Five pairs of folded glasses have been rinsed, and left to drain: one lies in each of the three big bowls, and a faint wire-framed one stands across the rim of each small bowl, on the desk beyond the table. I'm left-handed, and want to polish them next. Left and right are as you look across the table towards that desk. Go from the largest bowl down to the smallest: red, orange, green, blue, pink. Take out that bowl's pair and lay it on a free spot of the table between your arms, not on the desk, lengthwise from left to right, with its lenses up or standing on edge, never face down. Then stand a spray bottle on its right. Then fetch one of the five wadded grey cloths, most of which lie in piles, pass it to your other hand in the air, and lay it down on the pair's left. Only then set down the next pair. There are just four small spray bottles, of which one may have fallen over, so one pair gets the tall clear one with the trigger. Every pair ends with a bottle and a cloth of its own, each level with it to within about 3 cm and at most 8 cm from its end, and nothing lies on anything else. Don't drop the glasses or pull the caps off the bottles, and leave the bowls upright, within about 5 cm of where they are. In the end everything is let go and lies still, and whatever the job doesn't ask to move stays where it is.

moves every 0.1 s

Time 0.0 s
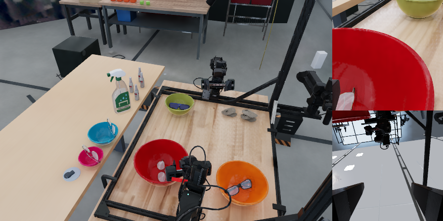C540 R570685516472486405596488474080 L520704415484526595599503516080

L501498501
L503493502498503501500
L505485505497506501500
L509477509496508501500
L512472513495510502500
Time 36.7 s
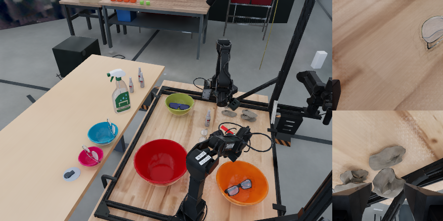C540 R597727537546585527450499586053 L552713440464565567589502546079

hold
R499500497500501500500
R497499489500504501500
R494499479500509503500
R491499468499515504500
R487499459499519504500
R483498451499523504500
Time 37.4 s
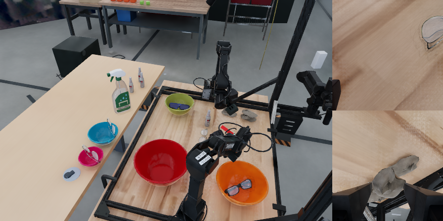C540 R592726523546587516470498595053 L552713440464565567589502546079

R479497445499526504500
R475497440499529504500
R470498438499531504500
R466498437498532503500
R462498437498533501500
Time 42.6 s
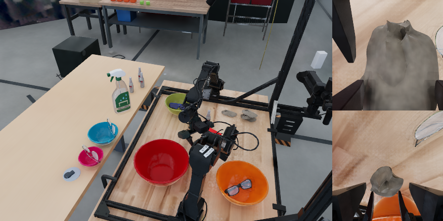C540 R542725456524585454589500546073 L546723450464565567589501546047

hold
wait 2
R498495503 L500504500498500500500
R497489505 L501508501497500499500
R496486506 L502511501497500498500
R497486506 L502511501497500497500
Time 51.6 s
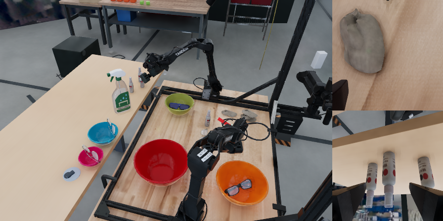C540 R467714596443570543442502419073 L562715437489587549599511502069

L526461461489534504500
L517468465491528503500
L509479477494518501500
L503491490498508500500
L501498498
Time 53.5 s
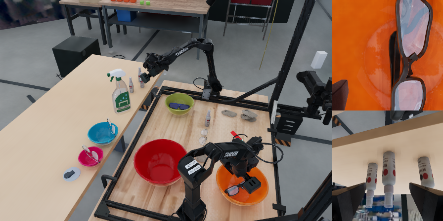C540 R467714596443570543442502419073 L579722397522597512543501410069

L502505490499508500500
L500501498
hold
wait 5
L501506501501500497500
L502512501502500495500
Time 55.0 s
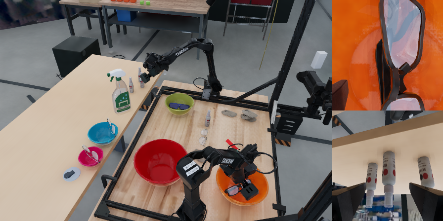C540 R467714596443570543442502419073 L581730397533593516541501409069

L503510502501500496500
L503508502
L503508502
L503508501
L502506500
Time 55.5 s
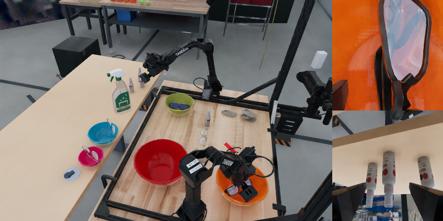C540 R467714596443570543442502419073 L582734398535592516540501409069

L501503500500499500494
L500502500500500500494
L499501500500500501488
L499501500500500501488
L500501500500500500488
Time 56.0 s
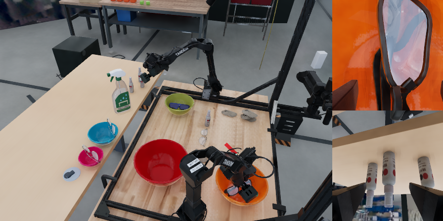C540 R467714596443570543442502419073 L582734398535592516541501409053

L500501500500500500488
L500500500500500500488
L500500500500500500488
L500500500500500500488
L500500500500500500488
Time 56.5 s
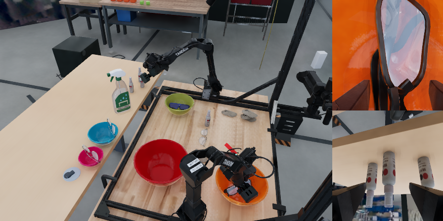C540 R467714596443570543442502419073 L582734398535592516541501409039

L500500500500500500494
L500500500500500500494
L500497500500500500494
L500494500500500500504
L500489500
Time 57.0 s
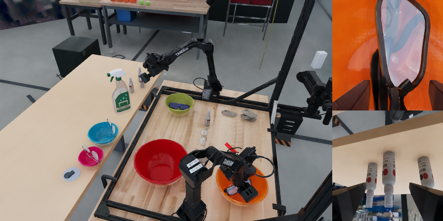C540 R467714596443570543442502419073 L582733397535592516541501409039

L500486500
L500484500
L500484500
L500484500
L500488500
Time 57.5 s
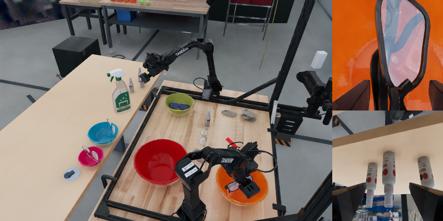C540 R467714596443570543442502419073 L582726397535592516540501409039

L500489500
L501487500
L501484500
L500484500
L500484500
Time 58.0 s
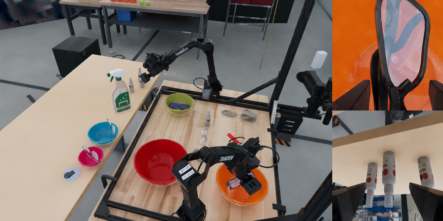C540 R467714596443570543442502419073 L582719397535592516540501408039

L500488500
L500489500
L500487501
L500484501
L500484500
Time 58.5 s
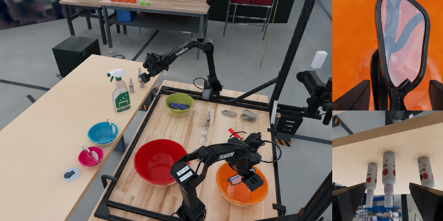C540 R467714596443570543442502419073 L583713398535592516540501408039

L500484500
L500489500
L500495500
hold
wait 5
L501499504500499500500
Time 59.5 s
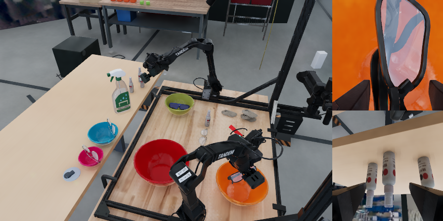C540 R467714596443570543442502419073 L583710398535592516540501408039

L505498514500496500500
L510496528500491500500
L513495542500487500500
L514497556500484500500
L513501568500482500500
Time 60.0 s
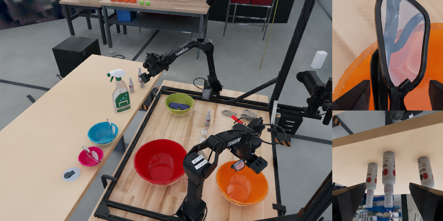C540 R467714596443570543442502419073 L588709417531592522557501418039

L509506577500480500500
L503512583500478499500
L496519585500477499500
L489525584500478500500
L482528580501479500500
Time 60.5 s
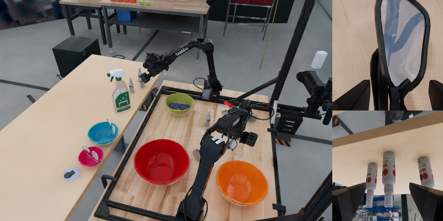C540 R467714596443570543442502419073 L588718458521592532583501445039

L477532572501480500500
L474532561500482500500
L475528549500486500500
L480522536500489499500
L487514520500494500500
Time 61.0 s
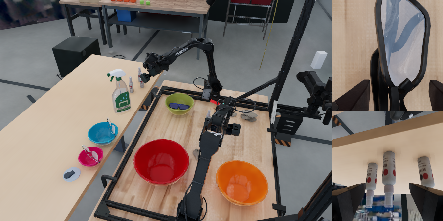C540 R467714596443570543442502419073 L576732483512592537595501468039

L495505508
L500501502
hold
hold
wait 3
L499507500
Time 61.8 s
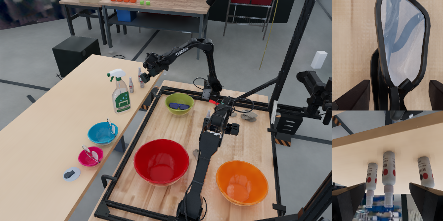C540 R467714596443570543442502419073 L576733485511592537595501469039

L500512500
L500516500
L500511500
L500509500
L500508500
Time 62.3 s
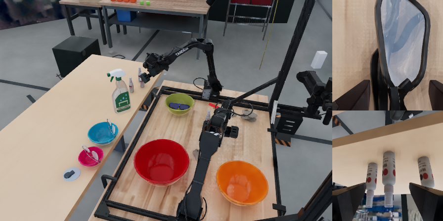C540 R467714596443570543442502419073 L576739485511592537595501469039

L500508500
L500506500
L500503500500500500520
L500501500500500500520
L500500500500500500514
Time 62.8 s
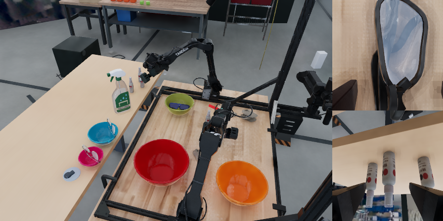C540 R467714596443570543442502419073 L576740485511592537595501469057

hold
hold
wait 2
L500497498
L499494497
L499489497500500500522
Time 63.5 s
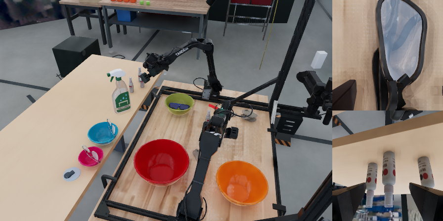C540 R467714596443570543442502419073 L576739484511592537595501469062

L499486497500500500522
L500485497500500500514
L499485497
L499485497
L500487497
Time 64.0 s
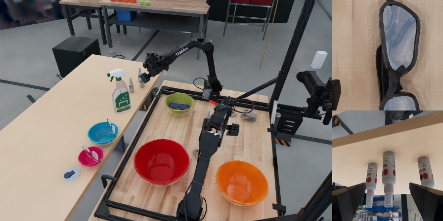C540 R467714596443570543442502419073 L575732483511592537595501469079

L500492498
L500497500
hold
hold
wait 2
L499501499
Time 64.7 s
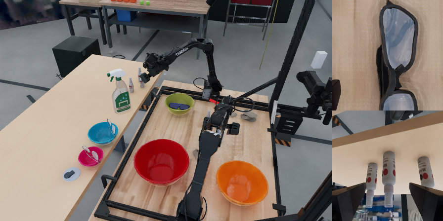C540 R467714596443570543442502419073 L575730483511592537595501469079

L497502498499503499500
L494503497498507497500
L492504495497512495500
L489504492497515494500
L488503490498517493500
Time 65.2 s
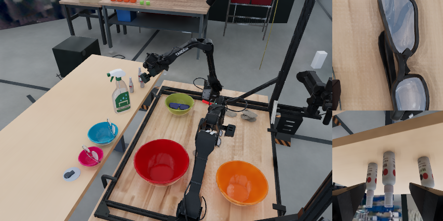C540 R467714596443570543442502419073 L571732480524592531589493454079

L486502488499519491500
L485500486501521489500
L485498485503522487500
L485496483506522486500
L485493482509521485500
